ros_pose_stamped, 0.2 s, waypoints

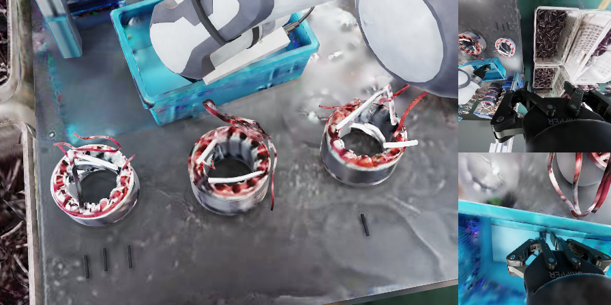R 554 -84 18, 0 2 -100, -27 96 2, 24. L 348 353 394, 47 0 -88, 2 100 1, 88. Camera -1 4 856, 44 -8 -89, -25 -97 -3
right_pose: {position: {x: 0.5538, y: -0.0837, z: 0.0185}, orientation: {x: 0.139, y: -0.990, z: -0.009, w: 0.001}}
right_gripper: {position: 0.0237}
left_pose: {position: {x: 0.3482, y: 0.3532, z: 0.3938}, orientation: {x: 0.010, y: 0.971, z: 0.004, w: 0.240}}
left_gripper: {position: 0.0884}

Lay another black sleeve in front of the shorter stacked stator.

right_pose: {position: {x: 0.5589, y: -0.0826, z: 0.0153}, orientation: {x: 0.141, y: -0.990, z: 0.000, w: 0.002}}
right_gripper: {position: 0.0242}
